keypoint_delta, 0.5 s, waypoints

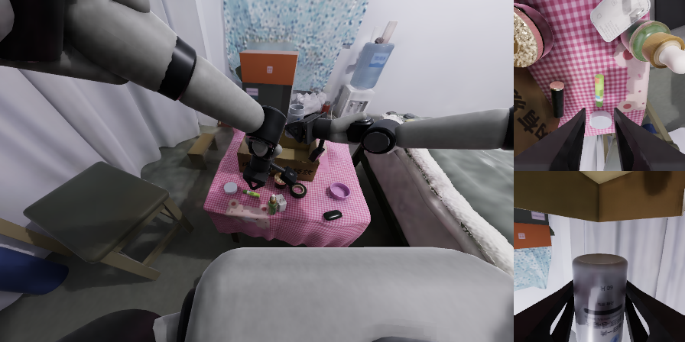R 117 259 466, -66 26 71, -73 0 -68, 50. L -9 390 322, -17 98 6, -33 0 -94, 33. Base. Camera 461, -1 72 70, 100 1 0

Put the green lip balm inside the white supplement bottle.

R500500500470500472530500528 L510550497504500504501500495 B500500500
